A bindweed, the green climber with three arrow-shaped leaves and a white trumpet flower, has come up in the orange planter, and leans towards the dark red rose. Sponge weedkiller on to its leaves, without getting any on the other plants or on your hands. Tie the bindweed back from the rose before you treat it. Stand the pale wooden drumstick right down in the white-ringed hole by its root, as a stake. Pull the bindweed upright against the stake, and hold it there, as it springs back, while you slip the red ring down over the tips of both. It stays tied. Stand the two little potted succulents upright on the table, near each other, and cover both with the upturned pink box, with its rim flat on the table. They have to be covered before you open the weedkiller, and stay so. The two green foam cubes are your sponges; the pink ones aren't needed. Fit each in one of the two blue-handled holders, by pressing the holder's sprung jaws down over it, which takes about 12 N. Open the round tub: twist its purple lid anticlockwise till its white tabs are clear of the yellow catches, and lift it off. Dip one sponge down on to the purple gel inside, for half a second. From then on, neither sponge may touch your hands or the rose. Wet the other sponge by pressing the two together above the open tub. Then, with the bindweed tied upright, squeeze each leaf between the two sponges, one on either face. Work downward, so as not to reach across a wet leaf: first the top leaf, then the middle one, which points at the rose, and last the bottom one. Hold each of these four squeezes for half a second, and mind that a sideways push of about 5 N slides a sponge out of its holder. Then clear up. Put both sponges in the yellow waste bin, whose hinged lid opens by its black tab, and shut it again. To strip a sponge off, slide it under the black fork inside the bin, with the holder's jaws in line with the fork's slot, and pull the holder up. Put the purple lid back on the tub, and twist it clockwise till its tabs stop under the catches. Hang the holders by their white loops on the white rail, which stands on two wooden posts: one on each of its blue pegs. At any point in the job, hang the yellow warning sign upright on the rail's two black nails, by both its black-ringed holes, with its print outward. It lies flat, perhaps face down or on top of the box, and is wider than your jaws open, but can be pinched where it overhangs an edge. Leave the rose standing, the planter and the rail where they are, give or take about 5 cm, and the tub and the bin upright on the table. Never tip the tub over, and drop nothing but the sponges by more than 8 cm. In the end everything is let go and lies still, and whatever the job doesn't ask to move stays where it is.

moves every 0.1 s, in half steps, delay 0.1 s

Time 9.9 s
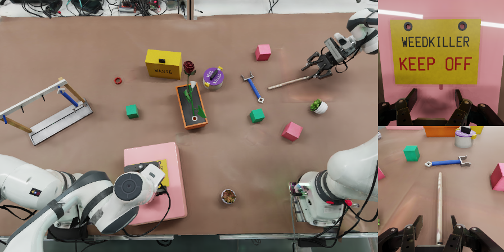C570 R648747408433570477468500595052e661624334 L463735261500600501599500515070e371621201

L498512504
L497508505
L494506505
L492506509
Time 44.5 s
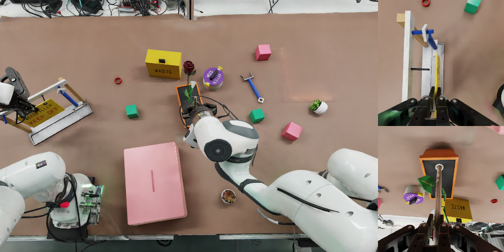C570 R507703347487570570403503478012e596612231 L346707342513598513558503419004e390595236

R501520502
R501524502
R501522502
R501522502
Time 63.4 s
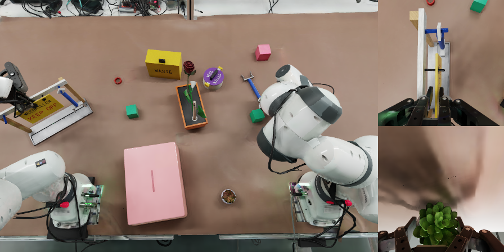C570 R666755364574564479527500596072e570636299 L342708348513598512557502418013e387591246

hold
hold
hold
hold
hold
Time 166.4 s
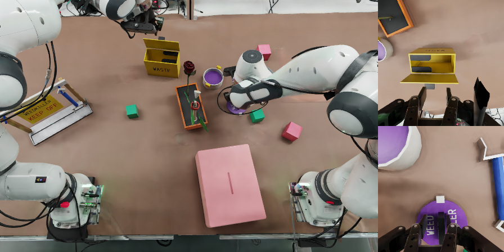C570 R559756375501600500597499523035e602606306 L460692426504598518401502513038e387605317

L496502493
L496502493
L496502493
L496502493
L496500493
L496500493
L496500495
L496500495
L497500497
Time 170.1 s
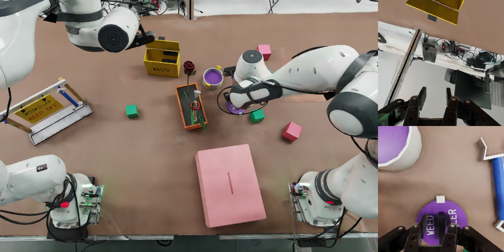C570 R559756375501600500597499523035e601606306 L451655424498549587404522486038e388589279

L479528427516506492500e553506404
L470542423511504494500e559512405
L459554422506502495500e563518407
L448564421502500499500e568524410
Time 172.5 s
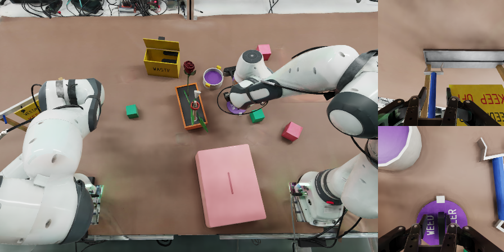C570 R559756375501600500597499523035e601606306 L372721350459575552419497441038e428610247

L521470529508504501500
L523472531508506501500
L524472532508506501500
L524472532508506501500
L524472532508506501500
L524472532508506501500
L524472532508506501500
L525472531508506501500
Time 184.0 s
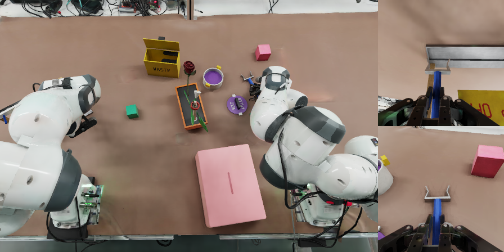C570 R585758399473571565592500538016e567632282 L369728360463574556417501444015e423603262

R502496493e489516478 L535482471
R503496495e488518476 L552478472502498506490
R503496495 L576472479504506507490
R503496495 L589464494509512508490
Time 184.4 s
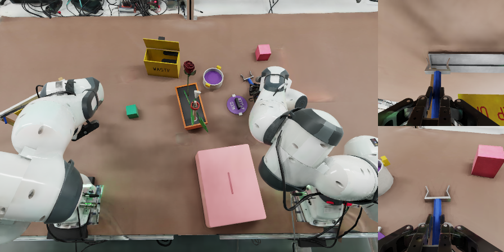C570 R584758400473571565593500538016e566633281 L375729355465576554417501444015e424604257

R505496493 L593456506513516510490
R505496493 L570460512513512510490
R505496493e491514479 L571460514512512508490
R505496493e489516478 L575462516511514507490
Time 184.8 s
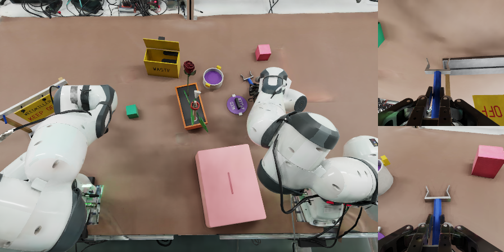C570 R584758400473571565593500538016e565635279 L388726353469575558412501453015e426609245

R505496493 L586462517511516507490
R506496492 L572466515509512505490
R506496492 L578466516509512505490
R506496492 L581466516509512505490
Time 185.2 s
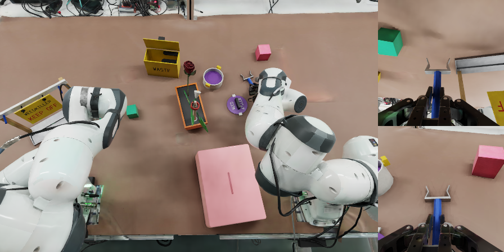C570 R584758400473571565593500538016e564636278 L398723353475575562408501461015e426611239

R506496492e493514479 L593464519509514505490
R506496492e492516478 L576468517509510505490
R506496492 L579468517511512507490
R506496492 L581470519511512507490
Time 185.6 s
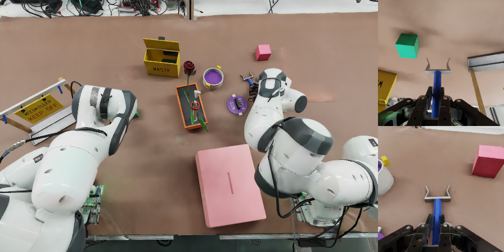C570 R584758400473571565593501538016e564637277 L410720355480574564405501469015e426613236

R505496493 L582470521509512505490e525542471
R506496495 L578472519509512505490e524538475
R506496495e494512484 L564484517508510504490
R506496495e493512482 L551496515507508505490
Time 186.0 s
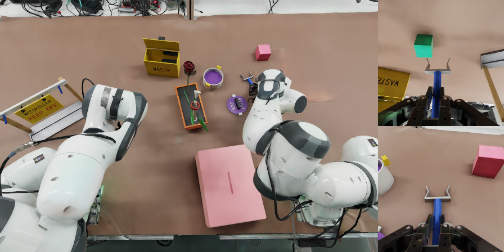C570 R584758399473571565592500538016e563639276 L421718356485573567403502476015e426614235

R506496495 L540504514505506506490
R506496495 L531506516505504506490
R506496495 L527506520505504506490
R506496495 L522504521504502505490
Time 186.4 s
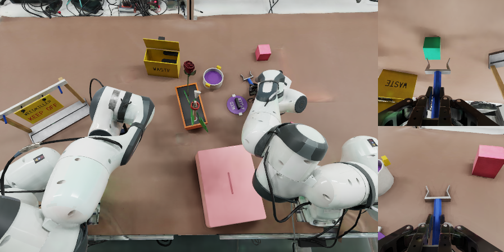C570 R584758399473571565592500538016e562640274 L426719356488573567402501481015e427615234

R506496495e494512484 L521504522504502505490
R505496496e494512484 L522504521
R503496497 L522506518504502502490
L518504516
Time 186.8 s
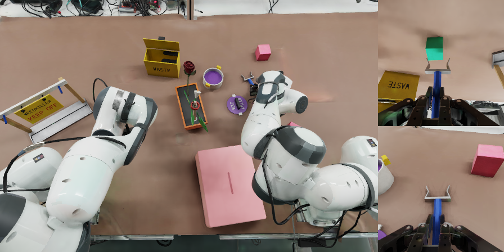C570 R585758399473571565593500538016e562642273 L428720357488572568402500483015e428616235

L514502514
L511502514
L510502512
L509502511
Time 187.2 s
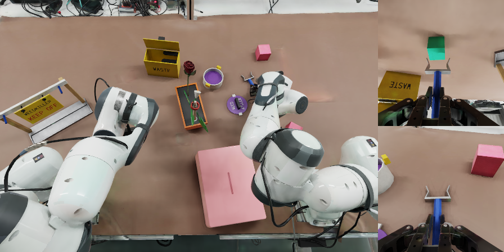C570 R585758399473571565592500538016e561643272 L429720358489572569401500484015e429616236

L508500509
L506500508
L506500508
L506500508
L506500508
L506500508
L505500506
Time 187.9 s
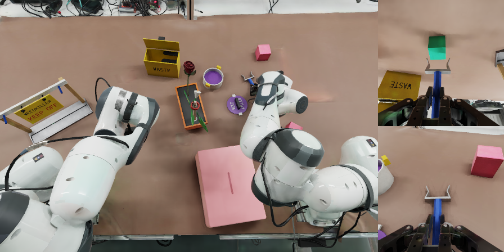C570 R585757399473571565592500538016e561643272 L430721359489572569401500484015e429616236

L501500504
hold
hold
hold
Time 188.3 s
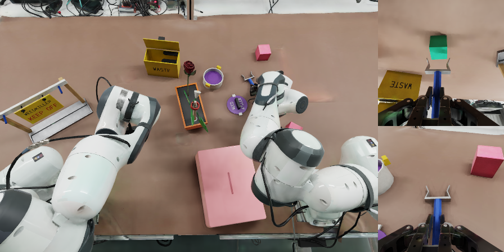C570 R585757399473571565592500538016e561642272 L430721359489572569401500484015e430616237

hold
R499470498496500498490 L500508500501496502490
R499442498490500498490 L500516500501494502490
R499436498490502498490 L498516501503494503490
R498440494476504496490 L497518503503494503490
R499456486464504494490 L497520505504492505490
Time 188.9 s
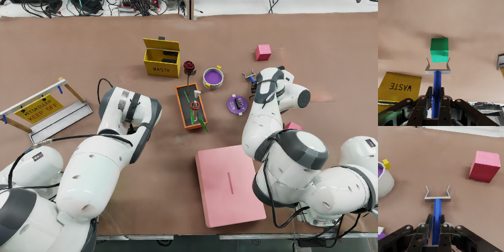C570 R586752400475574562592498539016e563639271 L431723359488572568402501482015e431617237

R496458483452504493490 L497512505503494503490
R490450490452504495490 L497506505503496503490
R485440494453504497490 L495498504
R481432495455504499490 L497496500
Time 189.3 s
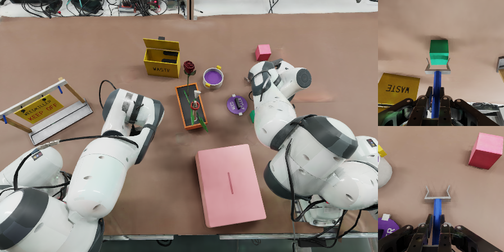C570 R588749394485590541593499538016e569626276 L431726359486572568402500480015e434620238

R479426487456504497490 L499496498
R477428475456502497490 L499496498
R475426464456502494490 L499496498
R474424456455502490490 L499496498
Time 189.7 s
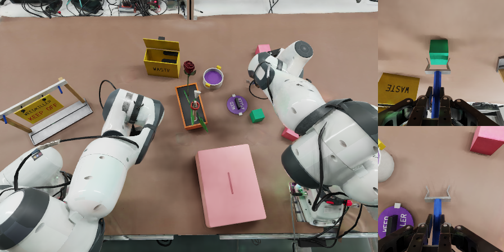C570 R589741389490598516593504535016e578615279 L431726359486572568402500480015e434620238

R471422449457500489490 L498496501
R471420449459500488490e527474501 L498494501
R475436469471500493490e524476507 L498496501
R475438469472500492490 L498496501
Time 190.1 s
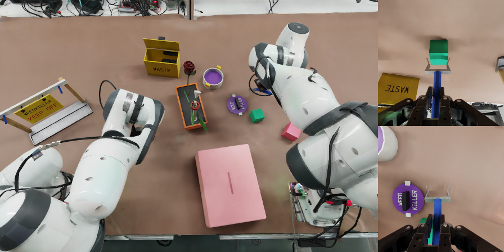C570 R588732378498599490594505533016e580613277 L431726359485572568402500479015e434621237

R473436460471500493490
R473440468475500495490
R471436465471500493490
R470436460467500491490
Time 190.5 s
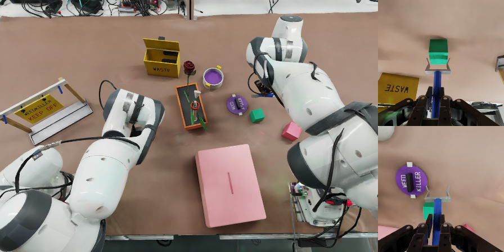C570 R588726368504596473595504531016e580612277 L431726359485571568402500479015e434621237

R471444472474500493490
R472450479472502492490
R474458485472502492490
R477466491474502493490e520492556
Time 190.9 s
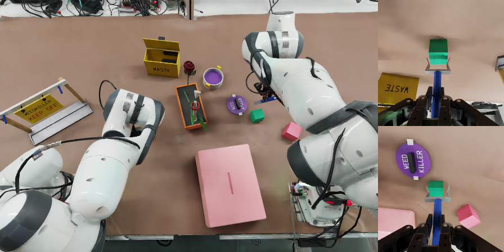C570 R587720359510590457596503529016e580613279 L431726359485571568402499479015e434621237

R477474498470500491490e513506575
R479478499464500488490
R478488508470500489490
R481498521480500491490
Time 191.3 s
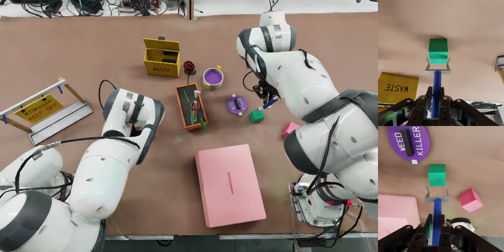C570 R586718353515579441596502527016e580614286 L430725360485571568402500479015e434621237

R486508530489498493490
R490514529492496494490
R492518528494496492490
R492522528494496492490
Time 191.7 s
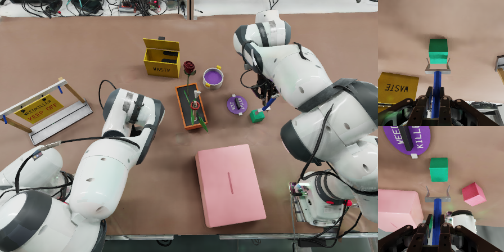C570 R585718352515573433597503525016e580617293 L431725360485571568402500479015e434621237

R491518530496496493490
R490514532499496496490
R489508530
R487504529
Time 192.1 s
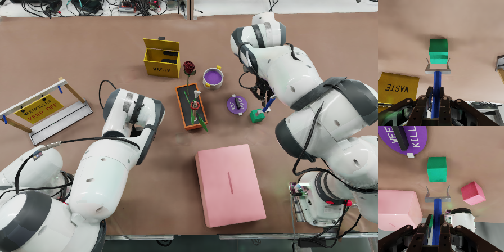C570 R585720352518570431597501525016e578620296 L431725359485571569402500479015e434621237

R486502527
R486502527
R486502527
R489504525
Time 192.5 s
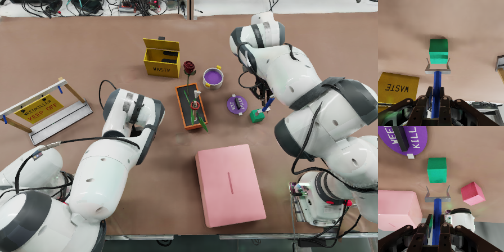C570 R585720353518570431597500526016e578621296 L431725359485571569402500479015e434621237

R494504518
R498504510
R500504503
hold
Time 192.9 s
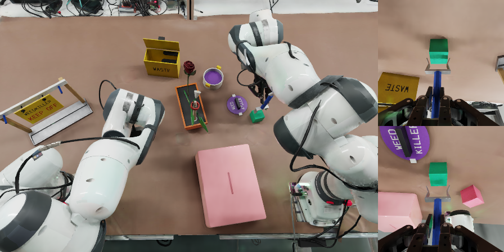C570 R584720356519571432596500527016e578622298 L431725359485571569402500479015e434621237

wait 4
R500510500 L499510498
R500520500501502502490 L499520498
R502528499501504502490 L499526498
R502536499503506503490 L497530500
